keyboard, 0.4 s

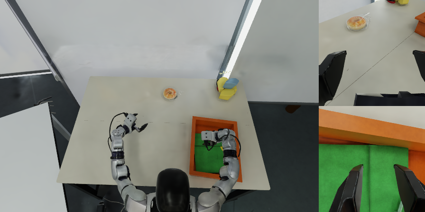R 258 1022 432, -51 85 15, 3 -16 99, 37. L -103 955 534, 68 28 67, 69 3 -72, 82. Camera 1122, 0 84 55, 100 0 0

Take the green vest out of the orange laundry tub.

R> a7 f31 w3 i1 x1
